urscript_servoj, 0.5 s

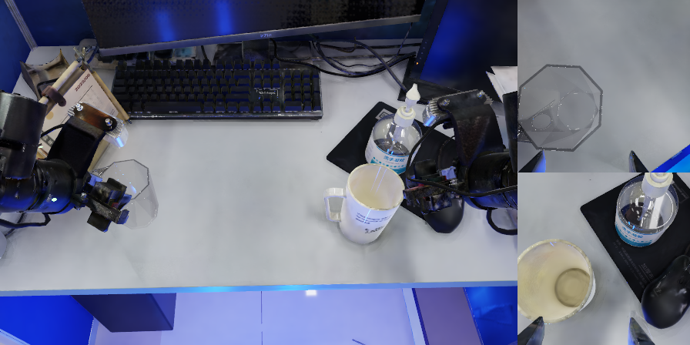R joints 9 52 48 -47 -6 -2, 254 -251 179, 58 19 -79, 22 -97 -7, 53. L joints -19 65 50 -38 7 13, 279 180 154, 48 -32 -81, -57 -82 -1, 53. Camera -41 -6 627, 58 -3 -81, -6 -100 0
servoj([0.1514, 0.9024, 0.8343, -0.8145, -0.1077, -0.0281]) # right
rq_move(101) # right
servoj([-0.3398, 1.1292, 0.8723, -0.6714, 0.1165, 0.2234]) # left
rq_move(102) # left

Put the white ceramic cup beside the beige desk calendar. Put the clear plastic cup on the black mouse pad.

servoj([0.1881, 0.9558, 0.8685, -0.8453, -0.0840, -0.0294]) # right
rq_move(104) # right
servoj([-0.3677, 1.2035, 0.9553, -0.7487, 0.0898, 0.2564]) # left
rq_move(104) # left
